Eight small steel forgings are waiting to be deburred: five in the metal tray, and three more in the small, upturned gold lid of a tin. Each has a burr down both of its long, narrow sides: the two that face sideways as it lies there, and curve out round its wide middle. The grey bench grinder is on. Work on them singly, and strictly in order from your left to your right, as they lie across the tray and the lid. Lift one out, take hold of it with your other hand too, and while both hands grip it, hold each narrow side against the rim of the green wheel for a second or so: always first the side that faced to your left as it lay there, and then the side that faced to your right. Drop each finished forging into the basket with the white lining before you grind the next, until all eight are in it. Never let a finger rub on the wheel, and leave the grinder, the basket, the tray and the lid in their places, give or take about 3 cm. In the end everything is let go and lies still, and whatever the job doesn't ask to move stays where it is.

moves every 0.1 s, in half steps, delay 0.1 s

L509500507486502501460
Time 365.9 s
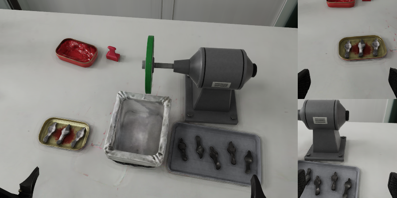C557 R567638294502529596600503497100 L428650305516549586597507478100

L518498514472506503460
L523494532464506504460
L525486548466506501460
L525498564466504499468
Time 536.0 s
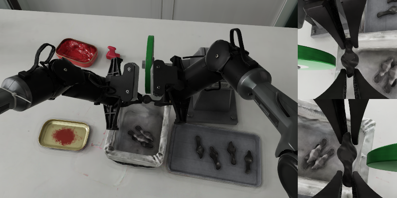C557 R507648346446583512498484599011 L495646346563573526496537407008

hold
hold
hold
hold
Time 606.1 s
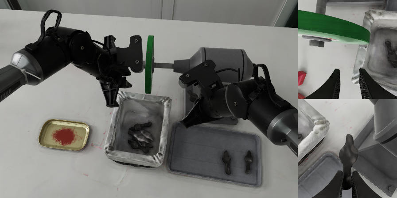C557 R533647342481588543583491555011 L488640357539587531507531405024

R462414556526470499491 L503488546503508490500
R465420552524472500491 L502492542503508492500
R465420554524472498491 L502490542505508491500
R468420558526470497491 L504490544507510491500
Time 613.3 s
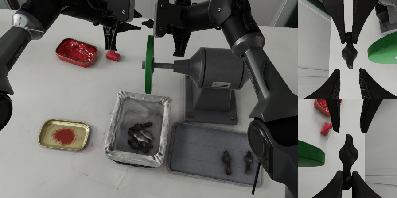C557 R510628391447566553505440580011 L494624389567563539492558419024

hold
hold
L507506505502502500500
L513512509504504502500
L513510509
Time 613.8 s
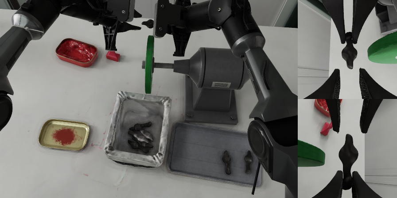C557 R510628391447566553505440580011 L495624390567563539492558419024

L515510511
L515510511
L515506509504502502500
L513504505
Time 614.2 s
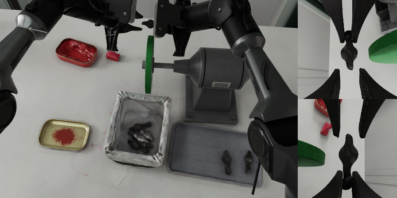C557 R510628391447566553505440580011 L495626391567564538491558419024

L511500505
L507500505
L507500505
L507502505502500500476
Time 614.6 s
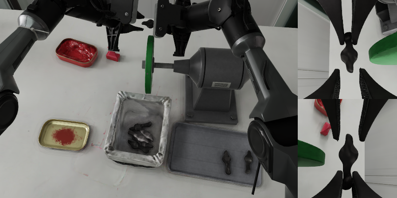C557 R510628391447566553505440580011 L496626391567564538490559420024

L504502504502500500476
L502500504502500500490
L502500502502500500494
L502500502500500500494
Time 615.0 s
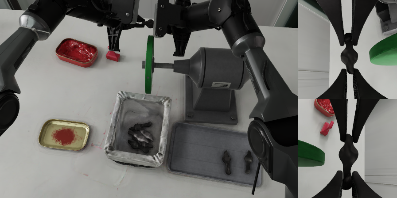C557 R510628391448566553505440580011 L496626391567563538490559420007

L502500502500500500494
R500504496 L502506498
R501510492496498498490 L501510492498498498494
R501512492 L499512492
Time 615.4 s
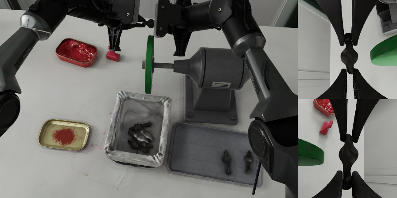C557 R510628391448566554505440580011 L497627391567563538490559420007

R499508490 L499510490
R499506490496498498490 L499508490498498498494
R499500492 L497502492
R497496494 L497496494
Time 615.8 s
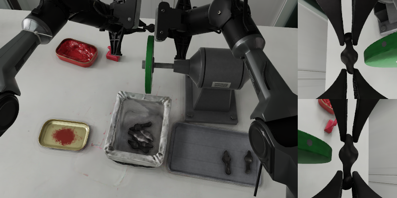C557 R511631390448568552504441581011 L497629390567564538491558419007

R498496496 L498496496
R498494496 L498496496
R498496496 L498496496
R498494496 L498496496
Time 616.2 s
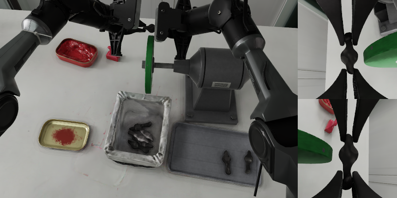C557 R511631390448568552504441581011 L497630390567563538491558419007

R500494496 L498496496
R500494498 L498496498
R500494498 L498496500
R500496500 L498496500
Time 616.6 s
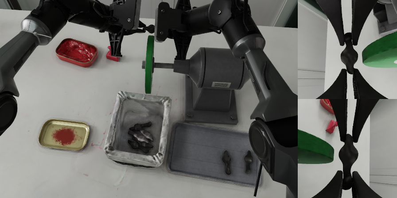C557 R511631390448569551503442581011 L497629390567563538492558419007

hold
hold
hold
hold
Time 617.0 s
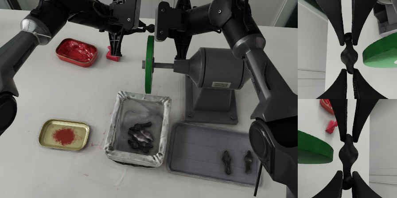C557 R511630389448568551504442581011 L497629389567563538492558419007

hold
hold
hold
hold
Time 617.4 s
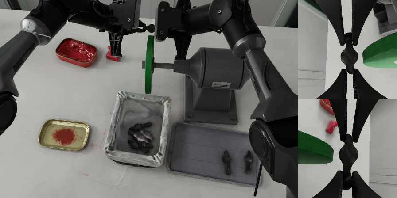C557 R511630389448568551504442581011 L497629389567563538492558419007

hold
hold
hold
hold
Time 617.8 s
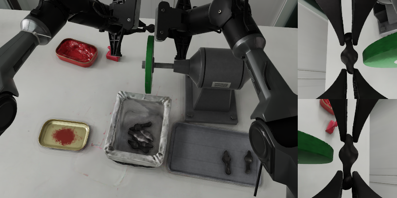C557 R511630389448569551504442581011 L497629389567563538491558419007

hold
hold
hold
hold
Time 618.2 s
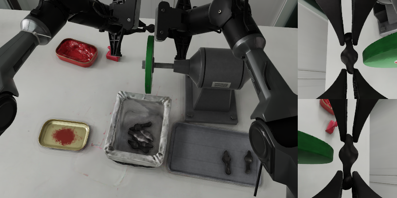C557 R511630389448569551504442582011 L497629389567563538491558419007

hold
hold
hold
hold
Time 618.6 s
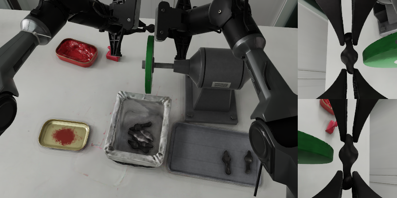C557 R511630389448569551504442582011 L497629389567563538491558419007

hold
hold
hold
hold
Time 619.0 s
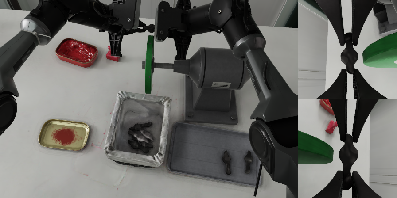C557 R511630389448569551504442582011 L497629389567563538491558419007

R497502494 L497504494
R495506488 L497506488
R495508486 L497508488
R497510490 L497510490
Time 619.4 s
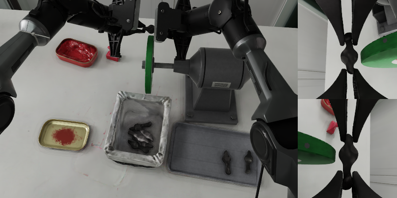C557 R510630388448569551504442582011 L497629388567563538492558419007

R498508496 L498508496
R498506498 L498506498
R500506500 L500506500
R500508498 L500508500
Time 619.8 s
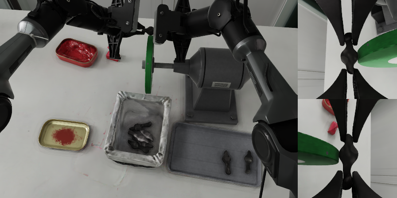C557 R510630387448568551504442581011 L497629387568563538492558419007

R500506500 L498506500
R500506500 L498506500
R500506498 L500506500
R500506498 L500506500
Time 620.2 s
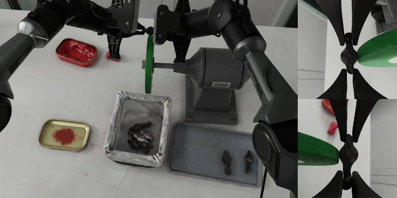C557 R510630387448568552504442581011 L497629387568563539491559420007

R500506498 L500506498
R500506498 L500506498
R500506498 L500506498
R500506498 L500506498
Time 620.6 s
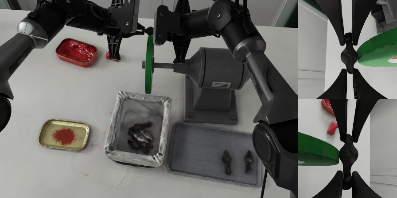C557 R510631388448568552504441581011 L496629388567563539492559420007

R500504498 L500504498
R500504496 L500504498
R500504496 L500504498
R500504496 L500504498
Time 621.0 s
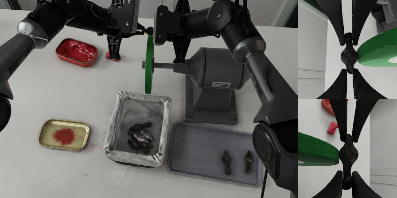C557 R510631388448568552504441581011 L496629388567562539492559420007

R500500504 L500500504
R501494512 L501494512
R500474504494500501490 L500474504494500501494
R501456494492502501490 L502456496492502499494
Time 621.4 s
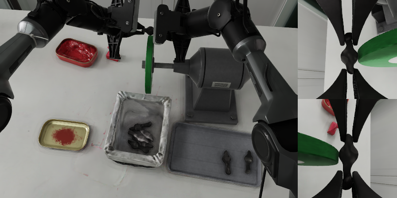C557 R510630388448568551504442582011 L496629388567563538492558419007

R501442466488502499490 L499442468488502499494
R498436444486502497490 L498438446484502498494
R496446426484502498490 L497446428484502498494
R496452418486502499490 L496452420486500497494
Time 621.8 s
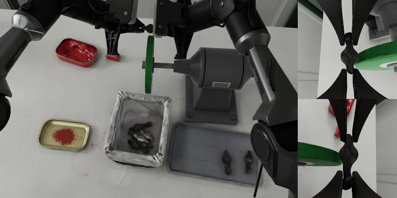C557 R510624382449573545505450587011 L496623382568566532491550414007

R496466426488502499490 L497466428488500499494
R496486426488502499490 L497486428486500499494
R496498422486502499490 L496500424486500497494
R497504430488500499490 L497504430488500497494
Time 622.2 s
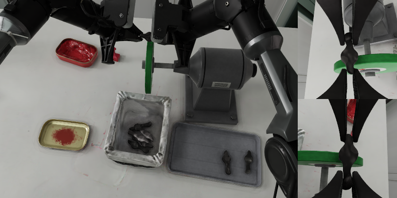C557 R509619368449577538505458591011 L496618369568568525491542410007

R497514434490500499491 L497514434490500497494
R497522436492502499491 L499522436490500497494
R498522446494502499491 L501522448494500497494
R497532454492502499491 L499532454494500497494
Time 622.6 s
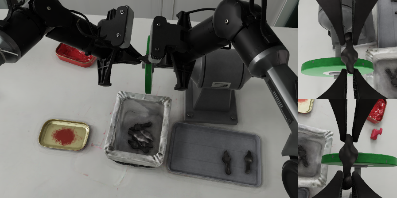C557 R509623355451581530505468595011 L495623356569570518491532406007

R498542458492502499491 L500544458492500497495
R498546462492502499491 L500546462492500497494
R499554472492500501491 L501552472492500497495
R500554482494500501491 L500554482494498497495
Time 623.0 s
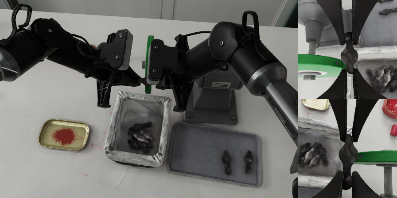C557 R508632346452584524505476597011 L495631347570571511491524403007

R499548490496500500491 L501548490496498498495
R500540500496500500491 L502540502496498496495
R501534508 L505534510
R501532512498500500491 L503532514498500498495
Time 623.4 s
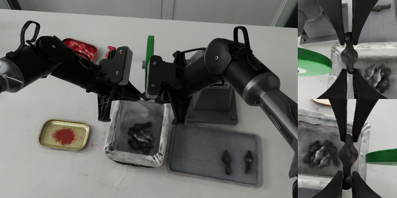C557 R508640342452586519505481598011 L495640343570571508491519402007

R499530514498500500491 L503528514
R499522512 L503520514498498498495
R499518514500500502491 L501518514
R500516516500500502491 L502516516
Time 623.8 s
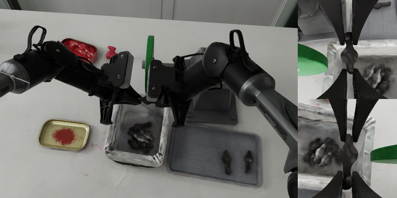C557 R508644342453587517505483599011 L495644343570571506491517402007

R498518518498500502491 L502516518500500498495
R498516520 L504516520
R498512520 L502512520500500498495
R498504518 L502502520
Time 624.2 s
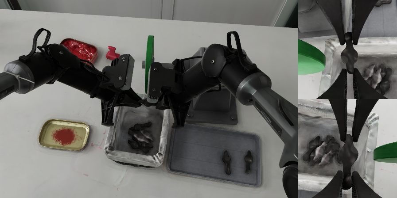C557 R509648343453587514504486599011 L495647344570571504492514401007

R498498516 L502496518
R497494514 L502494516
R497494514 L502494516
R497494514 L502494516
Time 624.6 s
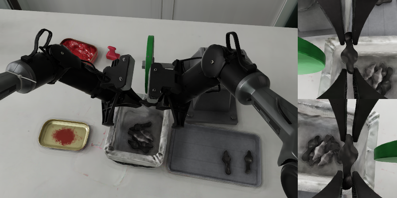C557 R509649343453587514505486599011 L495648344570571504491514401007

R497494512 L501494514
R497494510 L501494510
R497496506 L501496506
R496498502
